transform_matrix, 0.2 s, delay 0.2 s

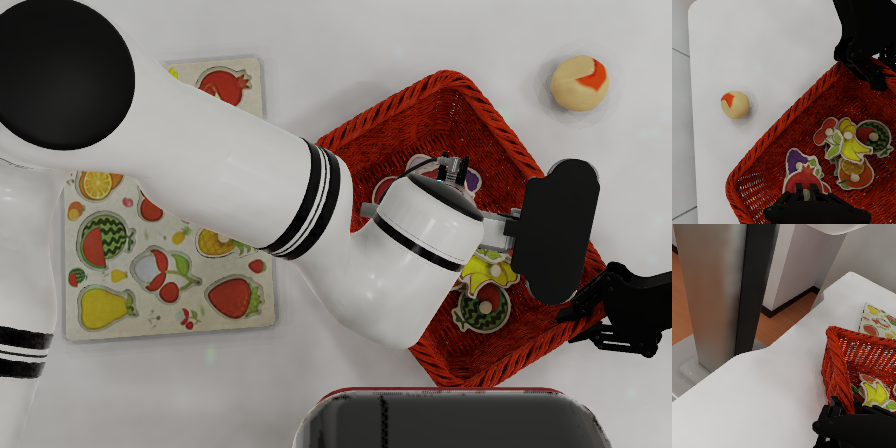R 174 -174 80, -20 72 -67, 81 51 31, 14. L 291 -51 105, 32 -12 -94, -92 20 -34, 11. Camera 139 39 851, 17 2 -99, 1 -100 -2
right matrix: -0.559 0.806 -0.195 0.174 0.479 0.506 0.718 -0.174 0.677 0.308 -0.669 0.080; gripper: 0.014
left matrix: -0.229 -0.919 0.322 0.291 -0.972 0.199 -0.124 -0.051 0.050 -0.341 -0.939 0.105; gripper: 0.011

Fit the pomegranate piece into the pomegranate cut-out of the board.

right matrix: -0.561 0.805 -0.194 0.174 0.478 0.507 0.717 -0.174 0.675 0.310 -0.669 0.080; gripper: 0.010
left matrix: -0.079 -0.947 0.310 0.324 -0.988 0.033 -0.150 -0.004 0.132 -0.318 -0.939 0.137; gripper: 0.000
